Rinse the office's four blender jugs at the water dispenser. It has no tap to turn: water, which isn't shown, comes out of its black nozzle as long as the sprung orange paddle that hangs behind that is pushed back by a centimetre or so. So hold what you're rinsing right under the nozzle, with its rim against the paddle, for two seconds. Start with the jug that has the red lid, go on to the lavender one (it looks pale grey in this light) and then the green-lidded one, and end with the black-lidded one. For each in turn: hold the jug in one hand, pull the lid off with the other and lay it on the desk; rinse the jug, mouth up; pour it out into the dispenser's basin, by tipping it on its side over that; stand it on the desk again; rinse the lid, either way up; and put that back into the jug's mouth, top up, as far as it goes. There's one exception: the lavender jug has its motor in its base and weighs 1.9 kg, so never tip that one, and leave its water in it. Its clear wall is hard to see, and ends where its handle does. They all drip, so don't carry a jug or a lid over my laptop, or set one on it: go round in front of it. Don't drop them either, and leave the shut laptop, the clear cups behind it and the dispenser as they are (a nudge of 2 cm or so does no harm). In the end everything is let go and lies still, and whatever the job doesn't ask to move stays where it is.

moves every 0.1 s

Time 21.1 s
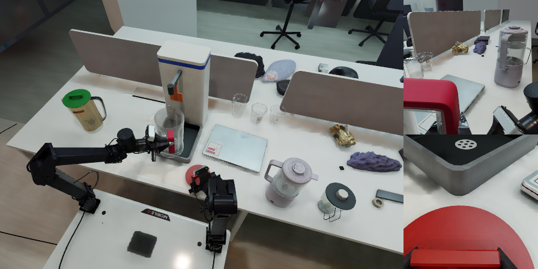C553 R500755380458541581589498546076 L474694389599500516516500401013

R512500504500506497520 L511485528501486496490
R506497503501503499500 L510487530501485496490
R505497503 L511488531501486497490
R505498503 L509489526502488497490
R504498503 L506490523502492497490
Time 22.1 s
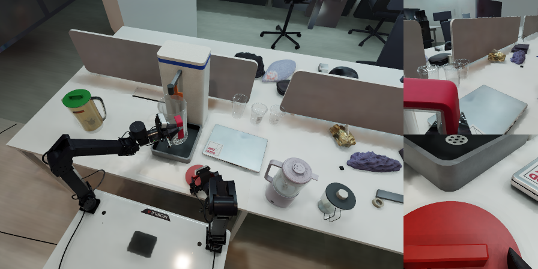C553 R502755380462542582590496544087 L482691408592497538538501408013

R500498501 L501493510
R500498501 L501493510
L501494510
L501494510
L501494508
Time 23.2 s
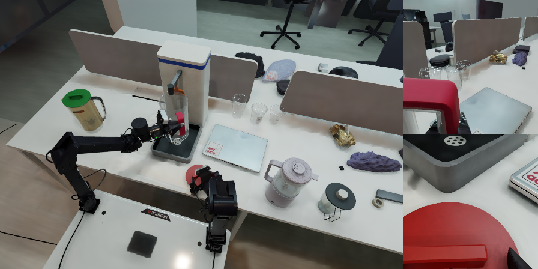C553 R502755380462542583590496543087 L483690412592496538538500407013

L499496501
L499496501
L499497501
L499497501
L499497501
L499497501
L499498501
L499498501
L499498501
L499498501
L499498501
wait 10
L497500487
L493500474499500500490
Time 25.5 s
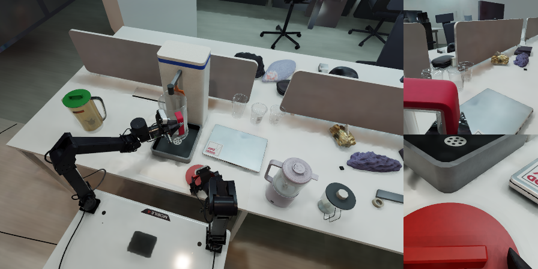C553 R502755380462541583590496543087 L481688411592495540540500408013

L494497476494498498490
L498496482489498497490
L501497490482498495490
L503500494477499494490
L505500493475501493490
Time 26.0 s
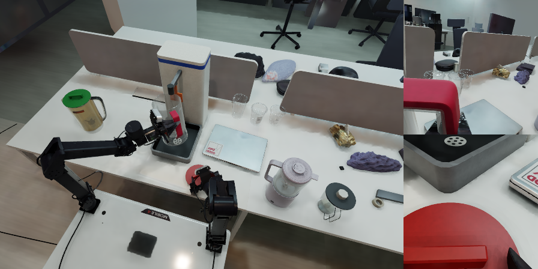C553 R502755380462541583590496543087 L479681407587492548546481413013

L506498492475503492490
L505498494476503491490
L505500495476503491490
L504502496475504492490
L504503496475504491490
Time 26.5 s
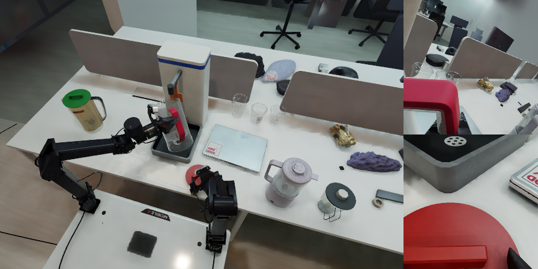C553 R502755380462541583590496543087 L478674407585492552541449424013

L503503498476505491490
L503505499476505491490
L502507500475505491490
L501508501475505490490
L501510502475505490490
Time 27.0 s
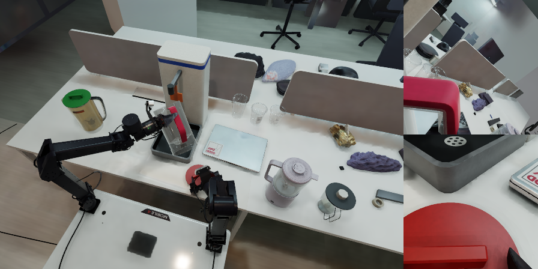C553 R502755380462541583590496543087 L477671410584492554529423443012

L501511503475506490490
L500513504475506490490
L500516505475506490490
L500519506475506490490
L500522507475506489490
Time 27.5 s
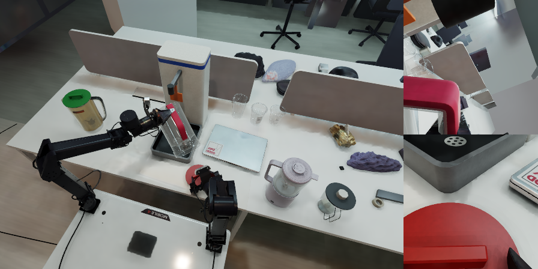C553 R502755380462541583590496543087 L473671415583492555512406467012

L500526508474506489490
L500530509474506489490
L499531510475506490490
L500530508477506491490
L501527505480506493490
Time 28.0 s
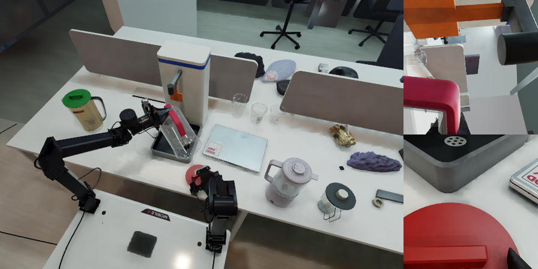C553 R502755380462541583590496543087 L469678422583493556496400493012

L503525502482506494490
L504524501484505495490
L505524500486505496490
L504524500487505497490
L504523499487505497490
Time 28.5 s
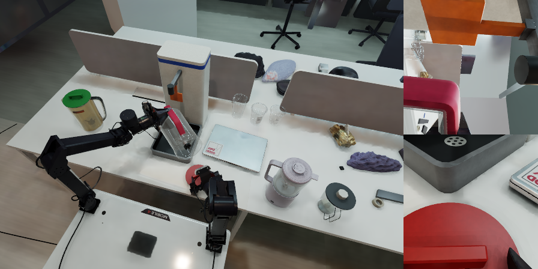C553 R502755380462541583590496543087 L468681424583493555489401504012

L504523500487504497490
L504523499486505498490
L505521498488505499490
L506520496489505500490
L507519495490504500490
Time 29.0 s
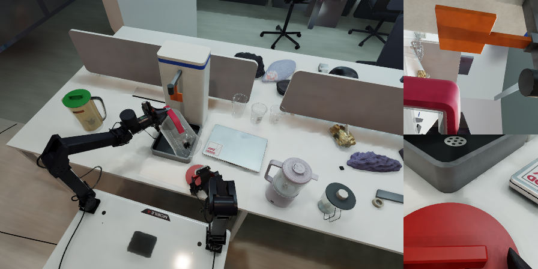C553 R502755380462541583590496543087 L467683426583493555486401508012

L506519495491504500490
L506518496491504501490
L506518495491504501490
L505515496493503501490
L503510497495502501490
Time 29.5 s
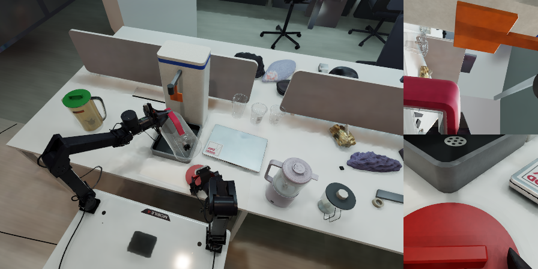C553 R502755380462541583590496543087 L468686425584496553486402515012

L502505498
L501503499
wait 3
L501499499501500500490
L501498498
L504492494506499504490
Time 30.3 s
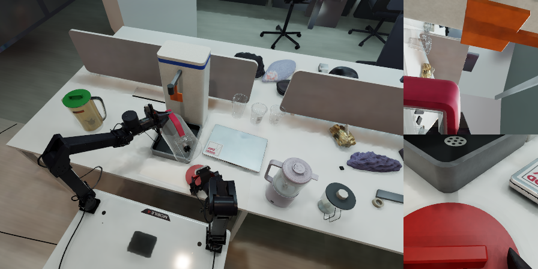C553 R502755380462541583590496543087 L469688424585498552488402516012

L506485490511499507490
L507480486516498509490
L507476485519498510490
L506480485521497511490
L506484486521498511490
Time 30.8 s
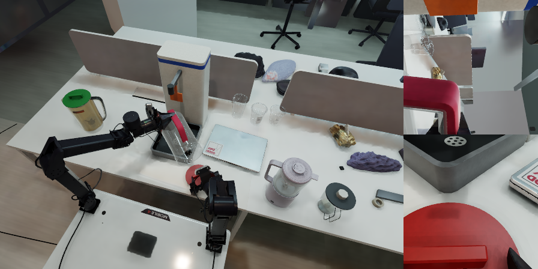C553 R502755380462541583590496543087 L473681417586498552502400494012

L505486487521498511490
L505486487521498511490
L504487486522497511490
L504488486522497511490
L502492487522497511490
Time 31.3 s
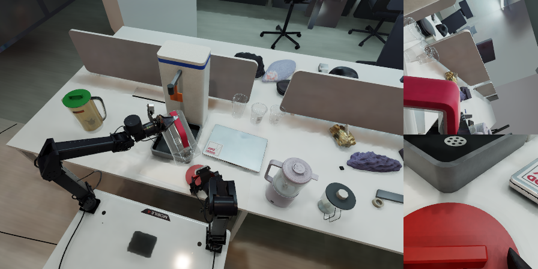C553 R502755380462541583590496543087 L477678409586497551518408466012

L501496488522498512490
L501499488522498512490
L501499488522498511490
L498499485523499510490
L496499483523500510490
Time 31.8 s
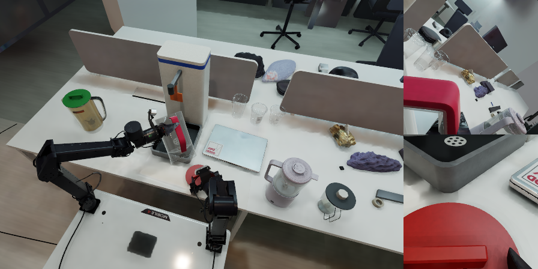C553 R502755380462541583590496543087 L478681402587499550532425442012

L494499480524502508490
L493500477524503507490
L490502473523506506490
L489503468523508506490
L489504465523510505490
